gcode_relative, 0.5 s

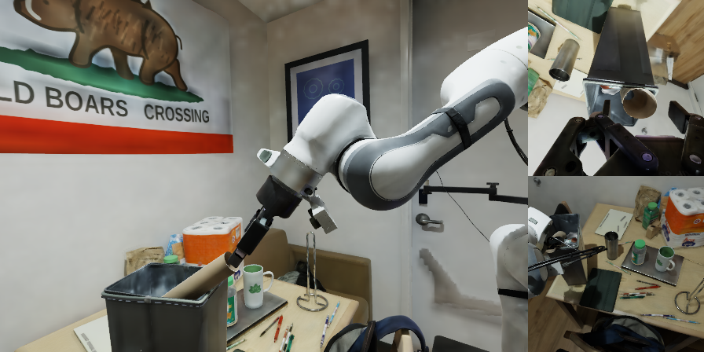R 462 340 429, 53 27 -80, -50 86 -5, 76. Camera 121 691 602, 61 -79 -5, -79 -61 -3

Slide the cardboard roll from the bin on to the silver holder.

G91 G1 X8.0 Y3.9 Z-13.3
